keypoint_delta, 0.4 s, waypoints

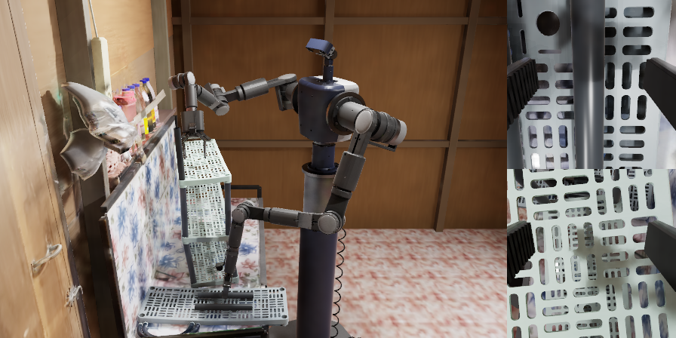R -235 578 1706, 9 89 -45, -99 4 -11, 73. L -110 1046 1471, -17 98 0, 2 1 100, 71. Camera 1097, 0 34 94, 100 0 0

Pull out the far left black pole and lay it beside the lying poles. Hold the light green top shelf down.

R500498500504500501495500500 L478355455465476537419484534
